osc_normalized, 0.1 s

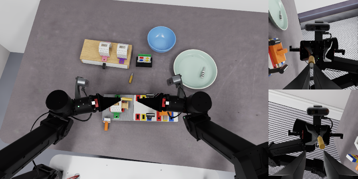R 292 -6 186, -1 100 7, 25 7 -97, 27. L 289 75 179, 28 -96 -4, -21 -10 97, 5. Camera 144 5 763, 31 3 -95, 9 -100 0

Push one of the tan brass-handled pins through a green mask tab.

[0.000, 0.000, 0.000, 0.000, 0.000, 0.000, 0.44, -0.001, -0.001, 0.003, 0.004, 0.001, -0.005, 1.00]
